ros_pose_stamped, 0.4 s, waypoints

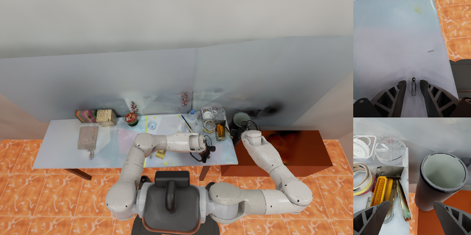R 465 -402 141, 64 6 -76, 9 -100 0, 60. L 337 -218 17, -3 -42 -91, -100 8 0, 20. Camera -81 -35 1263, 50 3 -87, 1 -100 -2
right_pose: {position: {x: 0.4650, y: -0.4022, z: 0.1413}, orientation: {x: -0.938, y: -0.043, z: -0.343, w: 0.016}}
right_gripper: {position: 0.0604}
left_pose: {position: {x: 0.3366, y: -0.2184, z: 0.0174}, orientation: {x: 0.661, y: -0.719, z: 0.146, w: 0.156}}
left_gripper: {position: 0.0196}

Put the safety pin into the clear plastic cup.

right_pose: {position: {x: 0.4642, y: -0.4028, z: 0.1413}, orientation: {x: -0.940, y: -0.043, z: -0.338, w: 0.017}}
left_pose: {position: {x: 0.3366, y: -0.2184, z: 0.0114}, orientation: {x: 0.662, y: -0.718, z: 0.146, w: 0.156}}
left_gripper: {position: 0.0191}
